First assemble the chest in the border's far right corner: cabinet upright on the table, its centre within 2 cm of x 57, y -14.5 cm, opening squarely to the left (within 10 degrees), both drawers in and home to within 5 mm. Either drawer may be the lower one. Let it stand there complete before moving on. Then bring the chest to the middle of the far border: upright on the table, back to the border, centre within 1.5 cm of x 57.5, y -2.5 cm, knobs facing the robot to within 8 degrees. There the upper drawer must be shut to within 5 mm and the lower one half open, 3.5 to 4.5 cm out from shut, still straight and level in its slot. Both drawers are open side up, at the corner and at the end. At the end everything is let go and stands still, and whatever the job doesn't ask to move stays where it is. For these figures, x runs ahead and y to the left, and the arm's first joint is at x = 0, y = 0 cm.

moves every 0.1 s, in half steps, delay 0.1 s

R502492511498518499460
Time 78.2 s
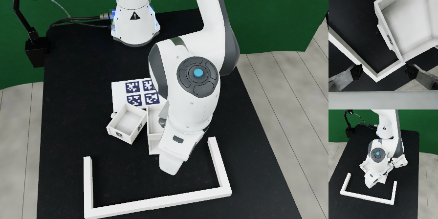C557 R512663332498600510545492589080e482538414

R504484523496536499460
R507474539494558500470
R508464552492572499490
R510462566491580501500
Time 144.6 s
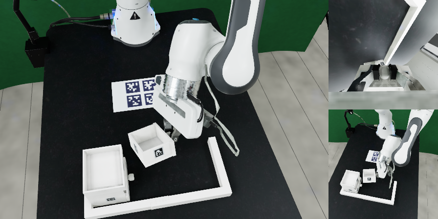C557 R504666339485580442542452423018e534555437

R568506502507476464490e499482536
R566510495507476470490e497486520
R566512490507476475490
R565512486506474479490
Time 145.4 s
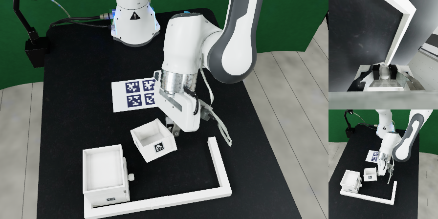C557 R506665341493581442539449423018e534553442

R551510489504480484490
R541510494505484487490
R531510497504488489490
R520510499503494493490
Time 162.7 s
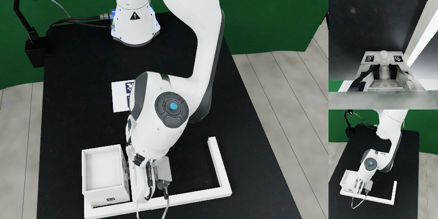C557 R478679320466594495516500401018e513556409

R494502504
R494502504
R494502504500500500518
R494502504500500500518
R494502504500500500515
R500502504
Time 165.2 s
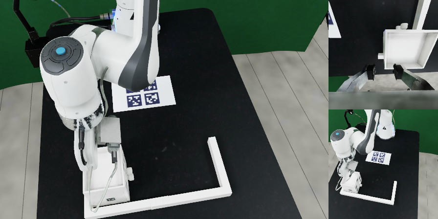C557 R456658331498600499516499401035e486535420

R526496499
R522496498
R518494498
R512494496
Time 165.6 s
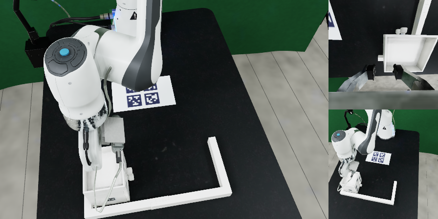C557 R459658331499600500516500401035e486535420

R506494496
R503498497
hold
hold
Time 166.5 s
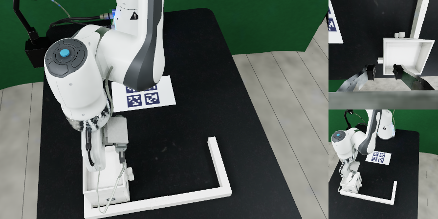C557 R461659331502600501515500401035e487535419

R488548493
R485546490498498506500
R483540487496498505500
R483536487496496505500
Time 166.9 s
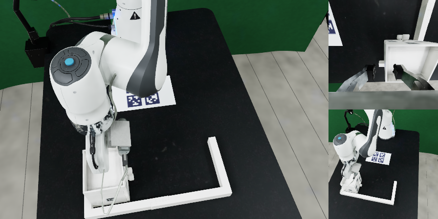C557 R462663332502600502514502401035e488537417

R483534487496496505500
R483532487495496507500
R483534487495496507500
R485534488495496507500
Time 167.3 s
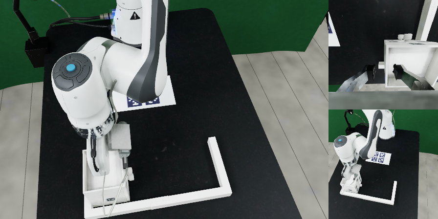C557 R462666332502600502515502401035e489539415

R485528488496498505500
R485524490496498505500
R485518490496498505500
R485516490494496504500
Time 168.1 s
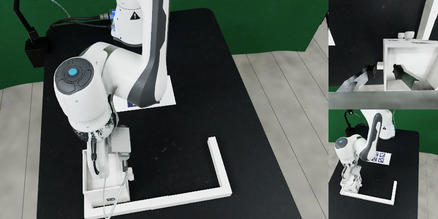C557 R460669331500600500515500401035e489540413

R497506497
hold
hold
hold
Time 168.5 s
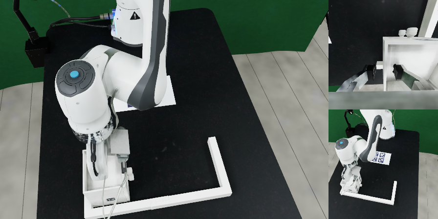C557 R460670330499600500516500401035e490541412

hold
hold
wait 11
R499498502501500498464
R499498502501500498464
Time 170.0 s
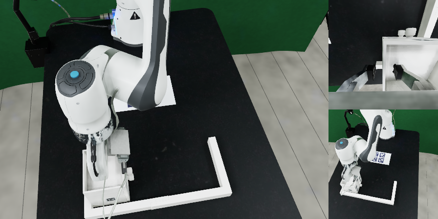C557 R460670330499600500516500401021e490541412

R499498502501500498479
hold
hold
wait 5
R509480510502498501497
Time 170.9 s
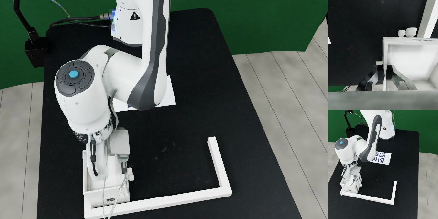C557 R460670330500600500516500401004e490541412

R519462518
R524452526499480502497
R531448531499466502497
R535454532499452502497
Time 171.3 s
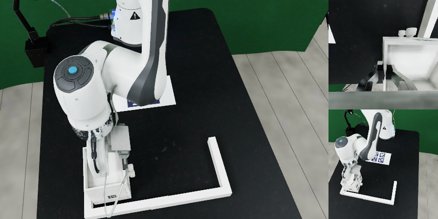C557 R461666332500600501521501402004e488538415

R531462531499446502497
R526472522499442502497
R520480514499442502497
R519486505497440503497
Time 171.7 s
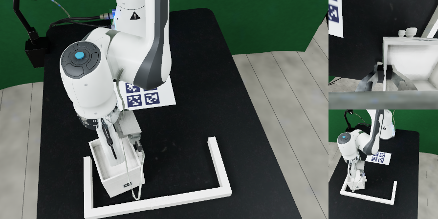C557 R464662336501600501546501411004e486535420

R522490500497440503497
R522492493497440503497
R521494491497440503497
R518494485497440503497
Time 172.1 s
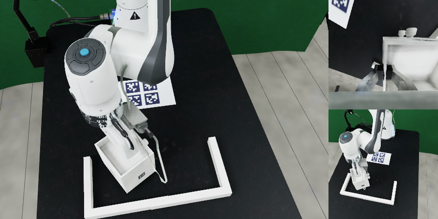C557 R467662337501600502569501428004e485534421

R520494482495440502497
R522492476495440502497
R522492470494440504497
R523492466494440504497
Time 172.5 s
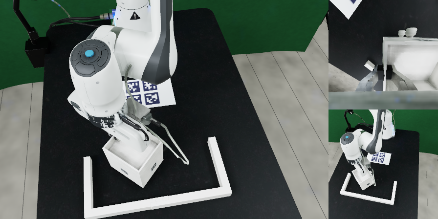C557 R470662336502600502587500450004e485534421

R524494464494440504497
R526496459494440504497
R528500453496440505497
R530506447496440505497
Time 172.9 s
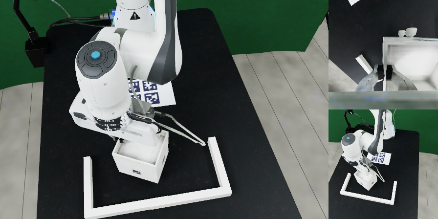C557 R473661333502600501597498476004e484534420

R532512442498440506497
R533524435500444506497
R529530434500452506497
R522532442502464507497
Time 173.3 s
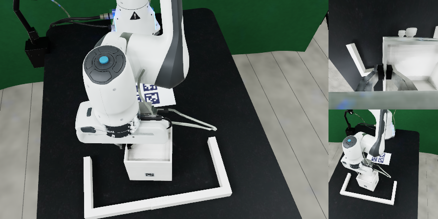C557 R478661327502600499600498503004e485536418

R517536449502474507497
R512536456502482505497
R511536459500486504497
R511532464500490504497
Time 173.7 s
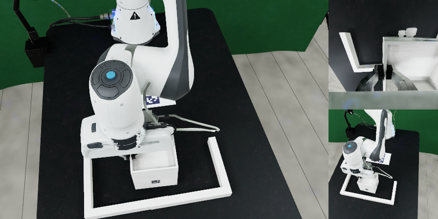C557 R479664322501600500599499512004e486539414

R512528468500492504497
R513528471500494504497
R512530474501494503497
R511532476
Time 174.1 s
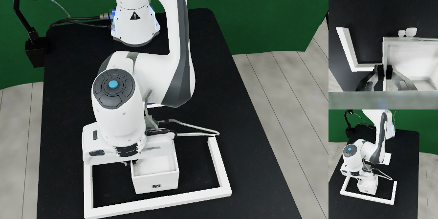C557 R480666320501600500599499514004e487541411

R508530478
R510526480
R510520480
R511518483
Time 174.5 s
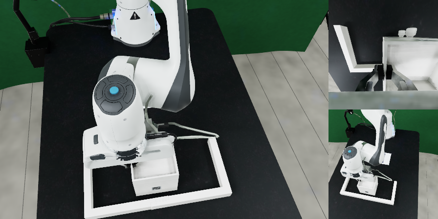C557 R479668320500600501599500515004e487542409

R513516483
R513514483
R510514485
R506512489
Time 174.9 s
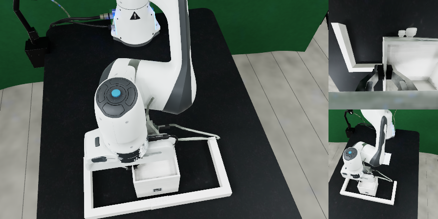C557 R481669318500600500599500516004e487543409

R502508494
hold
hold
hold
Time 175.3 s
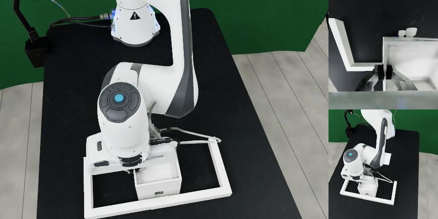C557 R481670317500600500599500516004e488545407

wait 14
R499502504500500500532
R499502504500500500532
R500500500500500500523
R502494494497500501505
R504492491
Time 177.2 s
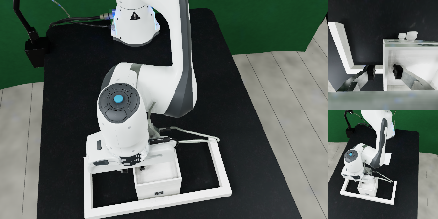C557 R480671319500600501599500516035e488545407

R504492491
R503492493
R504468495
R503444497
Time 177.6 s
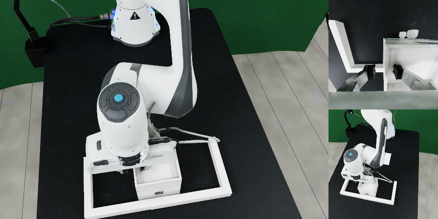C557 R481671318500600500599500516035e488544408

R506426524496500499500
R508416554494500500500
R509434589492500499500
R510454615489502500500
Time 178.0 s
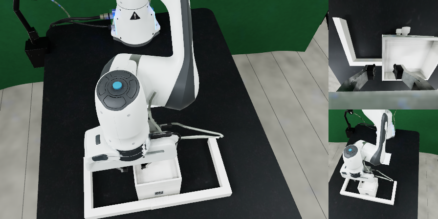C557 R482662319501600496599499517035e486539413

R510474628487502500500
R507486607491504501500
R508500603487504500500
R510510598482504497500
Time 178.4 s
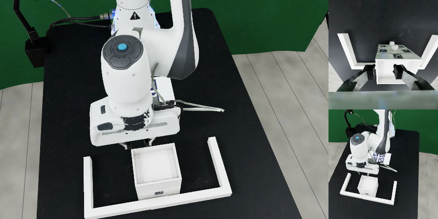C557 R484660332502599489599500517035e484533422

R514518599477504498500
R519542580476502495500
R521554557476500495500
R513548533482500496500
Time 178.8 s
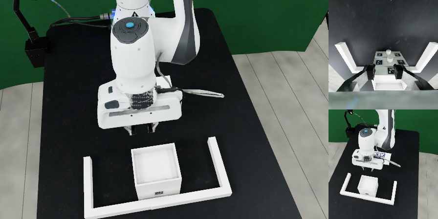C557 R487665343504597477599500516035e483532424

R503554516484500498500
R499562502484500498500
R501568496484500498500
R503570497486500497500
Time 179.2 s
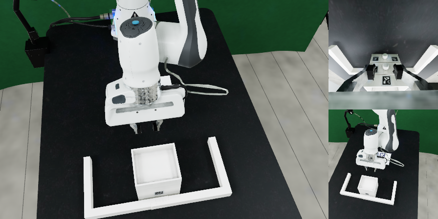C557 R488672345505594467599500515035e479536417

R508566496488500498500
R511554493491498496500
R514546490491498496500
R515536489491500495500
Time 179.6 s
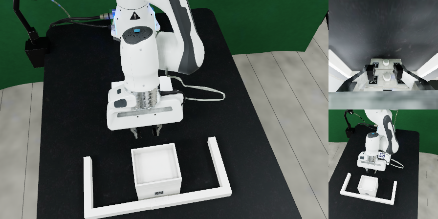C557 R488679345504592462599502516035e473542408

R513532488493502495500
R512530490494502493500
R512528490494502493500
R512528492494502493500
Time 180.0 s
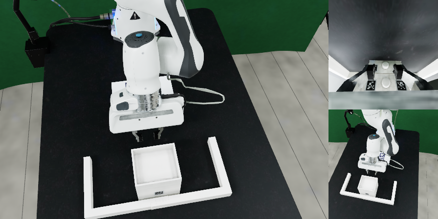C557 R489682345505591459599502517035e471547403

R509526493496502494500e498528476
R509520493498502495500e501522481
R507514494
R505510493
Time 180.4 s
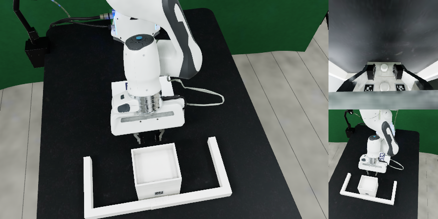C557 R489684345506590457599501517035e470549401

R507508494
R506508496
R503508497
R503508497
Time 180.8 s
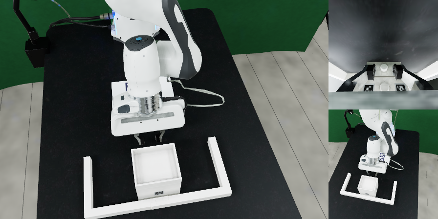C557 R490685344507590457599500516035e470550401

R503506499
hold
hold
hold
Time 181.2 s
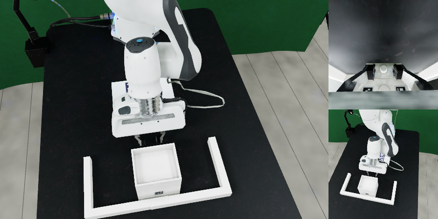C557 R490686344507590457599500516035e470551400

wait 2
R500510489
R503522482
R503524482
R504528478
R504526478
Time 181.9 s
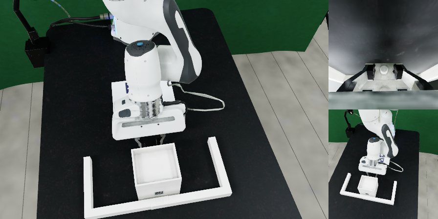C557 R490688342507590457599500515035e471553398

R504522478
R503518480
R503514480
R503510480
